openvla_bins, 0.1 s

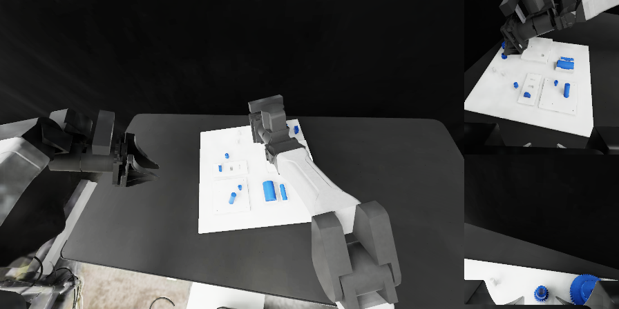R 103 -85 699, -14 -49 86, 97 -24 2, 37. L -200 46 505, 87 9 49, 24 78 -57, 31. Camera 598, -12 -54 -83

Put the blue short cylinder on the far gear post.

128 129 130 128 128 128 129 128 128 128 128 128 128 110
